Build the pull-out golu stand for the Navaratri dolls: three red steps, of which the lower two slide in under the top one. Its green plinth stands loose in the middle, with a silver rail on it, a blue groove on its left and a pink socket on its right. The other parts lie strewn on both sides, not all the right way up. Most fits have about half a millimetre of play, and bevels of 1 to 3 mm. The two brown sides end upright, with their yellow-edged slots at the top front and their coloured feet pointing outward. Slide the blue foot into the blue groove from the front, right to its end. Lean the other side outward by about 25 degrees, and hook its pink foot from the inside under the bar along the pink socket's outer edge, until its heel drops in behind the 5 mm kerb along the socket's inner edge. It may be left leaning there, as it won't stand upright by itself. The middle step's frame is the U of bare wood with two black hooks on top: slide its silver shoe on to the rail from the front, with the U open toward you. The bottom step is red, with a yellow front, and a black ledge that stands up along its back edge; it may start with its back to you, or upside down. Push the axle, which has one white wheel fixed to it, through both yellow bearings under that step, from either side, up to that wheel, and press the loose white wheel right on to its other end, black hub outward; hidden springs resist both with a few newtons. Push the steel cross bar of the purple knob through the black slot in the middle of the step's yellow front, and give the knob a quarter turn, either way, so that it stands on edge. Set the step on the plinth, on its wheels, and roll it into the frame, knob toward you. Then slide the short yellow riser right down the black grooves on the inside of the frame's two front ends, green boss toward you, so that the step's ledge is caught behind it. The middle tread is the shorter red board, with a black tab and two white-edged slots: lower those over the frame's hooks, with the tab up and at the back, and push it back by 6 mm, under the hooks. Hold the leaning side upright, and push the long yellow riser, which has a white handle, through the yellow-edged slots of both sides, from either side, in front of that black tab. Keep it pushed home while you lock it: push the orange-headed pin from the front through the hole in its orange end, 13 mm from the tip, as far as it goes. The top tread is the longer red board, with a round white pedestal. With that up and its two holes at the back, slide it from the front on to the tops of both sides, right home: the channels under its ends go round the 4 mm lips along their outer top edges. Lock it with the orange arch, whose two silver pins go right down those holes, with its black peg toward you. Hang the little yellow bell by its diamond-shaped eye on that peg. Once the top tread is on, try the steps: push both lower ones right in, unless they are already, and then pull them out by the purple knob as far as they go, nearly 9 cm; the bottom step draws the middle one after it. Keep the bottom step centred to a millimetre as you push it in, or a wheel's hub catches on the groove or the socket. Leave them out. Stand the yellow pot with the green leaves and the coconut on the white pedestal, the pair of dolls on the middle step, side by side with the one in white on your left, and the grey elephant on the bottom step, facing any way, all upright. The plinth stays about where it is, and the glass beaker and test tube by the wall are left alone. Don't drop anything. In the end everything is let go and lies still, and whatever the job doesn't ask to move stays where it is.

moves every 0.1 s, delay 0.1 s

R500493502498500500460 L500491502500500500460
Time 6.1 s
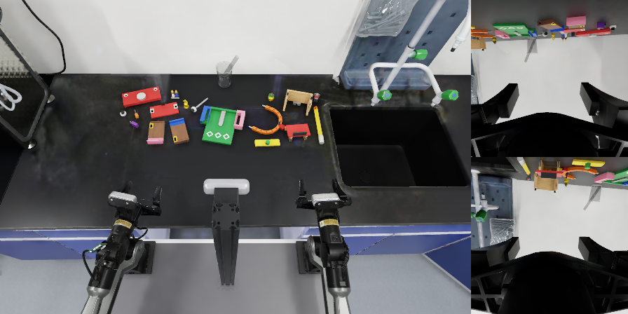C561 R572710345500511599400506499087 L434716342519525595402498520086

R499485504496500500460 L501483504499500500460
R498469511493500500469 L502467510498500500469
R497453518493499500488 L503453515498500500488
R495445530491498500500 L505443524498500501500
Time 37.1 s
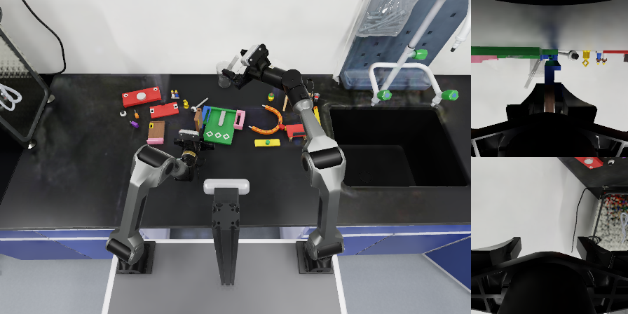C561 R504671433425521563439517422082 L470746419516521596401501516012

L504503498502502501490
L504503498502502502490
L504503498502502502490
L504500499502502502490
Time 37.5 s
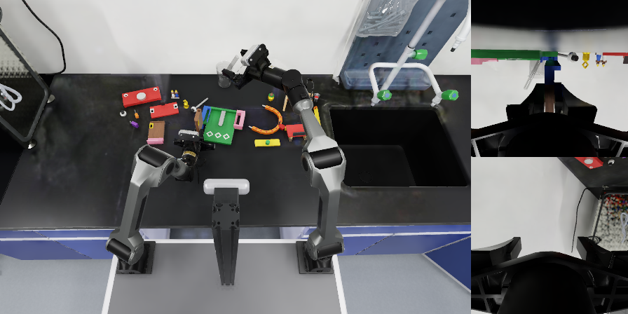C561 R504671433425521563439517422082 L470748419516522596401501516012

L503497499503502501490
L503495500503502501490
L503495500503501501490
L501494500503501500490
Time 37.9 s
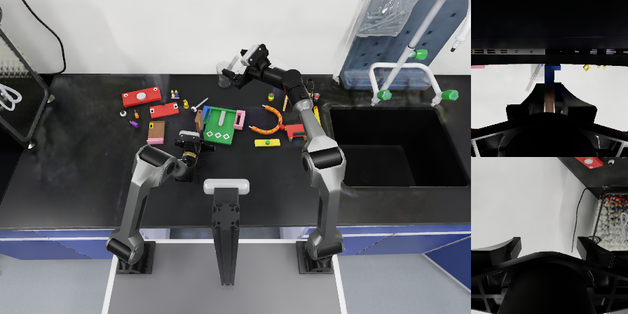C561 R504671433425521563439517422082 L471749418517522596402500517012

L501494500503500500490
L500494500503500500490
L500494500
L500494501503500499490
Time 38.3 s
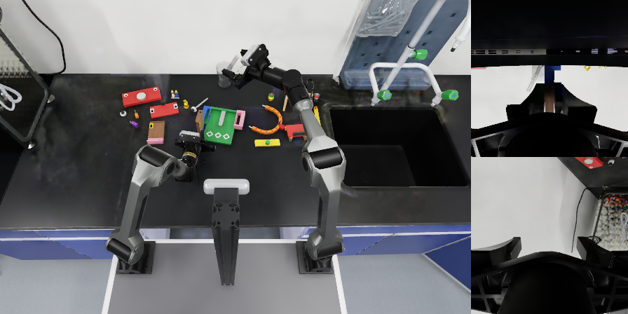C561 R504671433425521563439517422082 L471749418517522596402499518012

L501495502503500499490
L503497504504500499490
L503497507504500499490
L503494510504500499490
L502491508504500498490
L501491509504500499490
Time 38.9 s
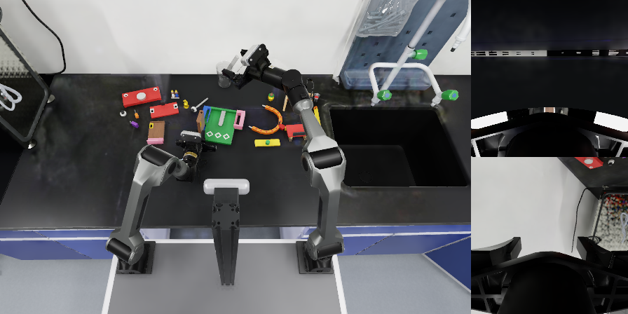C561 R504671433425521563439517422082 L472750420518522596402499518012

L500493509
L500494508
L500494506
L499495504
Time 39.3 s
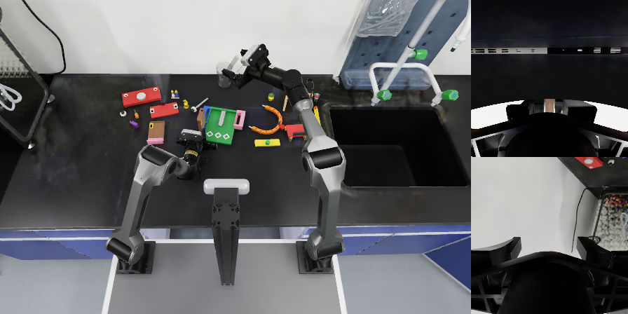C561 R504671433425521563439517422082 L472749421518520596402499518012

L499495503
L499495503
L499496503
L499496503
L499496502
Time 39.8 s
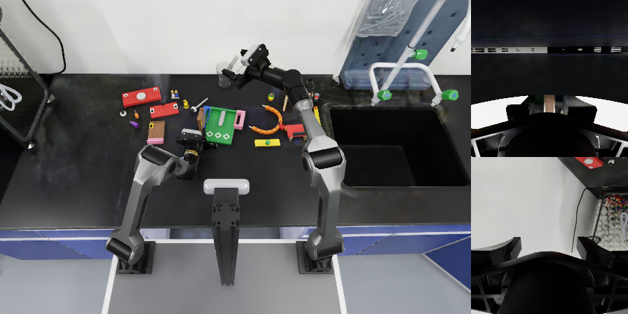C561 R504671433425521563439517422082 L473749422518520596402499518012

L500498501
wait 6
L499499503
L499498506
L499499505
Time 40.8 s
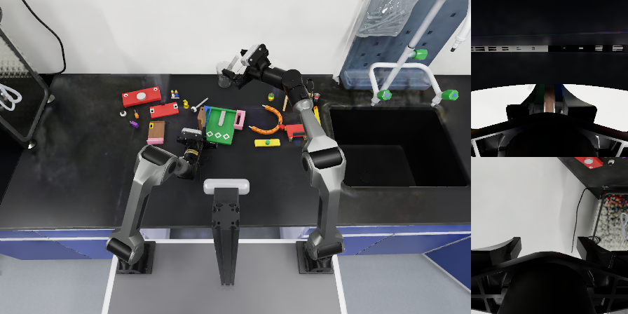C561 R504671433425521563439517422082 L473748422518519597402500519012

L499501506
L501503507
L501504505
L502504507
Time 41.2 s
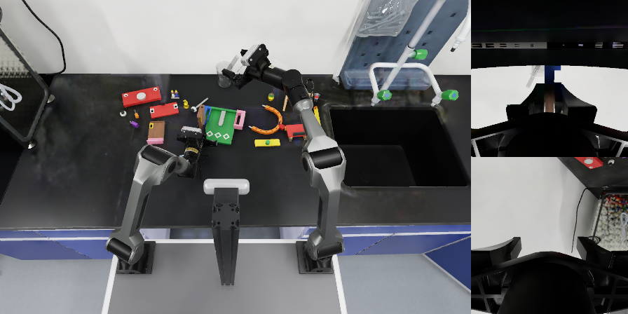C561 R504671433425521563439517422082 L473747424518517597402500518012

L503504509
L502505507497501500490
L502506505496501501490
L501506503496501501490
